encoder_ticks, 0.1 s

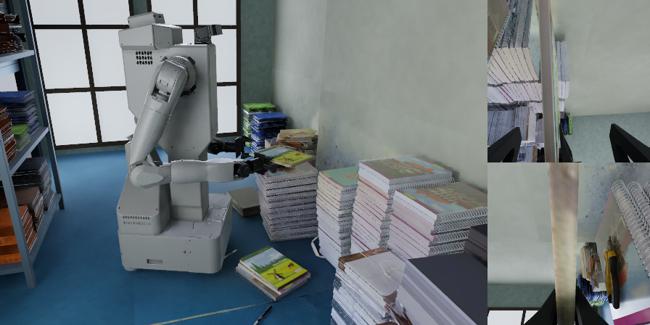R joints 24 -9 17 113 -89 -31 2, 412 31 547, 64 77 -1, 0 -2 -100, 13. L joints -52 7 -2 -125 91 7 22, 309 177 558, 97 -23 7, -7 1 100, 74. Camera 447 -1693 1159, -9 93 -34, 99 10 0
2316,1943,2239,3337,1036,1690,2074,13,1456,2133,2028,629,3079,2125,2300,74

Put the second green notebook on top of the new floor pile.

2329,1927,2216,3337,1025,1681,2095,0,1444,2139,2034,636,3085,2133,2292,75
